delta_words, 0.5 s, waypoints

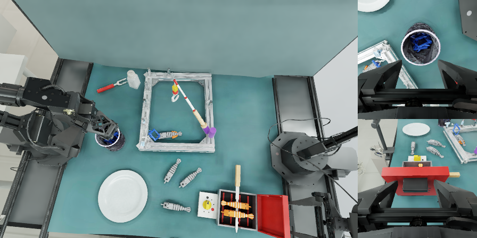R 329 646 -58, -93 35 10, 11 2 99, 68. L -256 641 211, 0 100 0, -90 0 43, 66. Camera 802, 1 93 36, 100 -1 0

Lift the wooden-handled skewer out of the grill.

R right 23 up 34 near 16 tipnear 6 ccw 3 tipright 4 close 28 L left 7 down 9 away 28 tipnear 2 ccw 16 tipright 2 close 32
